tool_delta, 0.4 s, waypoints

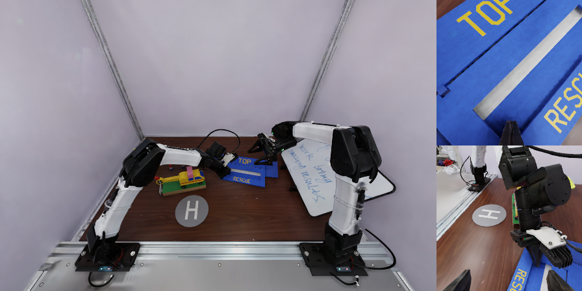R 158 466 497, -92 33 -21, -23 0 97, 74. L 51 631 546, 56 77 29, 50 -4 -86, 0. Camera 651, 0 63 78, 100 1 0

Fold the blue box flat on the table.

R501500500500500500501 L538497471503512502500
